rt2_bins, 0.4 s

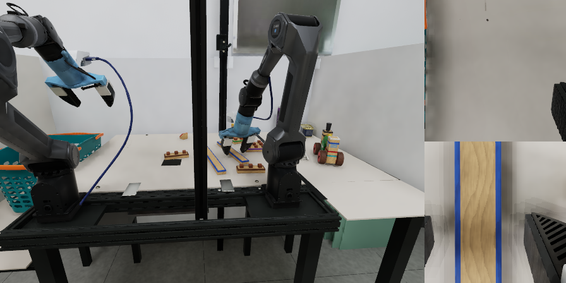R 288 -216 25, 40 11 -91, 26 -96 0, 60. L 222 273 231, 67 -9 -74, -11 -99 3, 95. Camera -494 -54 318, 95 -8 -31, -9 -100 0

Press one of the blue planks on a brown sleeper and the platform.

0 128 128 127 128 128 128 97 128 128 128 128 128 128 0
